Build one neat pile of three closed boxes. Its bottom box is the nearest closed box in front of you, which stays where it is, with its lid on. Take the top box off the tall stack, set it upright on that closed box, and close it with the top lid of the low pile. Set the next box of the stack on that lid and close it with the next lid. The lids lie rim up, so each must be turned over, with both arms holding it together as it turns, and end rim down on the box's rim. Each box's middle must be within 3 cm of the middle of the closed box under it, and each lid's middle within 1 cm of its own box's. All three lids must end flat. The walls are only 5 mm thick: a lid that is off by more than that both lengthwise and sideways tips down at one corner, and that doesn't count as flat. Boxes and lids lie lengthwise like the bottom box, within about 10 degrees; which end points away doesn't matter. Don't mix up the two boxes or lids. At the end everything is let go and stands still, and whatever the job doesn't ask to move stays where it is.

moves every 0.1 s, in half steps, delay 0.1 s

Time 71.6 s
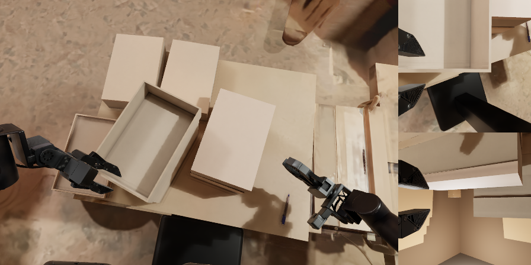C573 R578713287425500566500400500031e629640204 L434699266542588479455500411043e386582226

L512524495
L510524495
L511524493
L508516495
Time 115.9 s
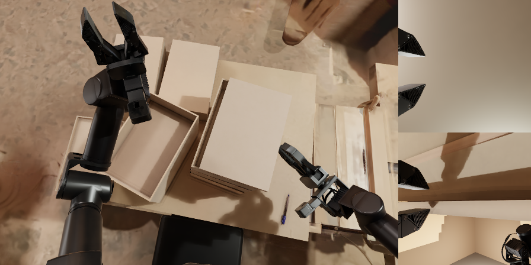C573 R572704299433500574501400501030e630639198 L460580325500400500596500527043e427667261

R498498526
R487496517
R481494513
R475494508
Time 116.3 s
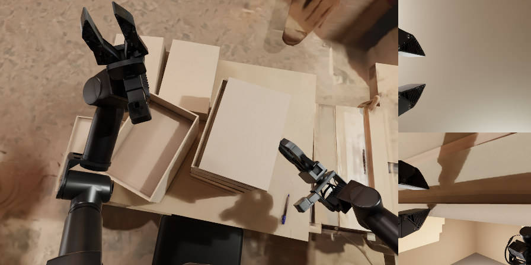C573 R571704302434500575501400500030e629640201 L460580325500400500596500527043e427667261

R474494506
R474494506
R476496506
R477496506
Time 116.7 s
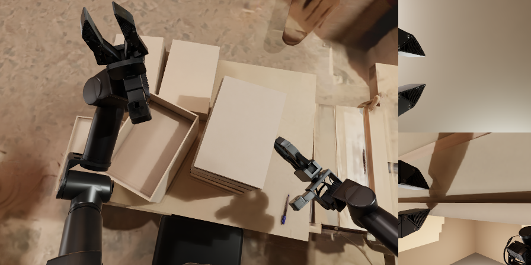C573 R567704304434499575501400500030e629641202 L460580325500400500596500527043e427667261

R482496505
R488496503
R492496501
R506486496
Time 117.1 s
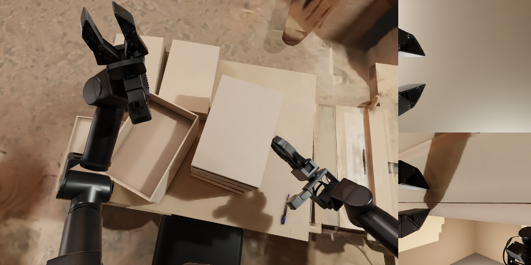C573 R565704304434499575501400500030e629641202 L460580325500400500596500527043e427667261

R519476491
R532460472
R539450455
R536452448
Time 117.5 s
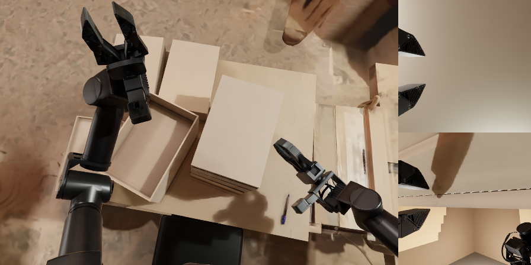C573 R569700300433499574501400500030e631638198 L460580325500400500596500527043e427667261

R527456452
R514472473
R507486492
R500492502
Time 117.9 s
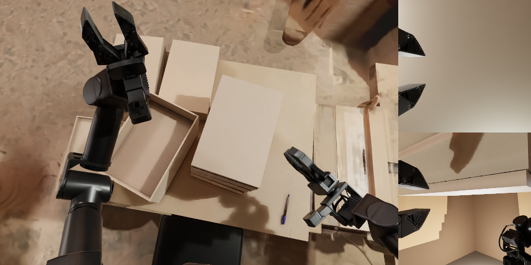C573 R574694292433499575501400500030e633633188 L460580325500400500596500527043e427667261

R500494502
R500494502
R500496500
hold
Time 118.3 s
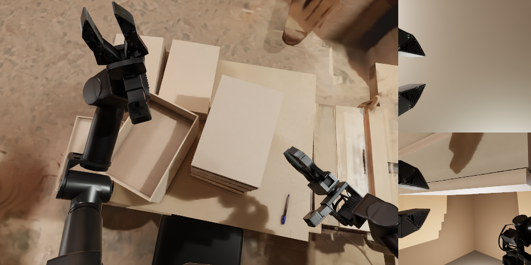C573 R574693292433499574502400500030e633633188 L460580325500400500596500527043e427667261

hold
hold
hold
hold
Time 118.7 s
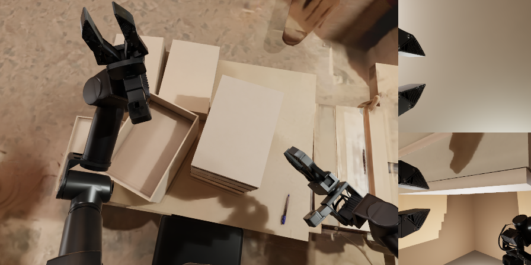C573 R574693292433499574501400500030e633632188 L460580325500400500596500527043e427667261

hold
hold
hold
hold
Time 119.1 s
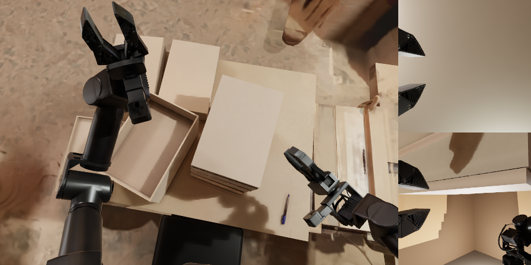C573 R574693292433499574501400500030e633632188 L460580325500400500596500527043e427667261

hold
hold
hold
hold
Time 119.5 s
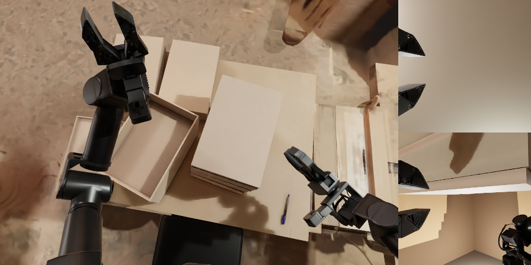C573 R574693292433499574501400500030e633632188 L460580325500400500596500527043e427667261

done
